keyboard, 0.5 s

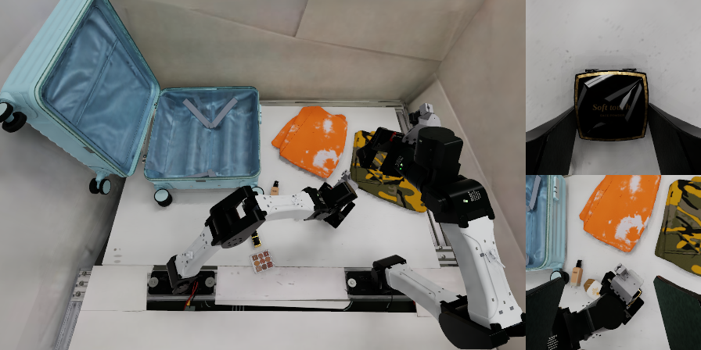R 288 602 419, -15 46 88, 95 31 0, 95. L 226 932 406, 41 79 45, 72 2 -69, 70. Camera 955, 0 86 51, 100 0 0

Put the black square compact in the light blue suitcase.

L> a81 r98 w42 e9 x41
